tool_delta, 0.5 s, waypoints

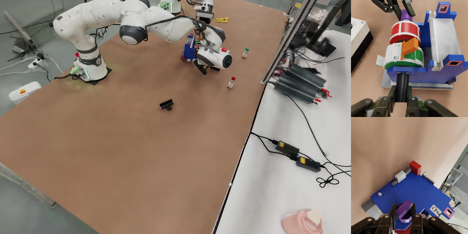R 195 777 1102, -33 49 81, -71 -70 13, 26. L 230 774 1279, -12 82 -56, -98 -2 18, 20. Camera 863, 5 80 60, 100 -6 0

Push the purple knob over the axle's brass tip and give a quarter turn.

R497500504500499501474 L500500500500500500480
